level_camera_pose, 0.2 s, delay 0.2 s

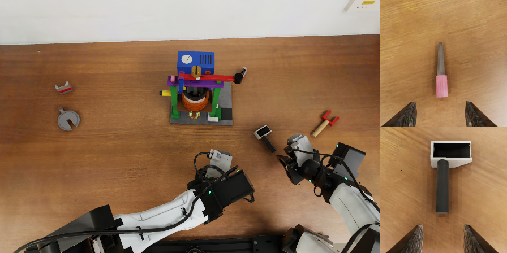R 298 738 201, -37 71 60, 85 0 52, 34. L 74 735 133, 13 87 48, 97 0 -25, 45. Camera 787, 1 93 37, 100 -1 0
R575684300463571560585500552034 L519684283513587548597500475045

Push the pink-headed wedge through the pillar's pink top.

R574684300463571560585500552035 L519688286512587548597500476045
